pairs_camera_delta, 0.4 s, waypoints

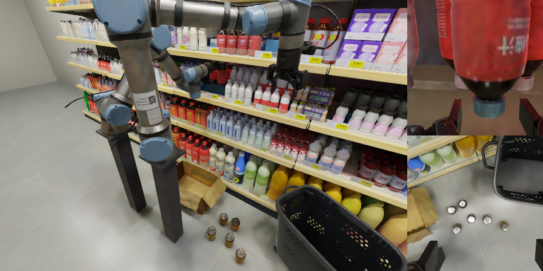R 312 -161 709, 13 78 61, 57 45 -69, 88. L 122 -501 1270, 69 -45 57, -72 -37 58, 55. Camera 1298, 0 -84 -54

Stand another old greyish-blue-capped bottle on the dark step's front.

R: grip=-1 | L: position x=-116 y=+55 z=-114 rotation rx=+0.0 ry=-1.2 rz=-0.4 grip=-1
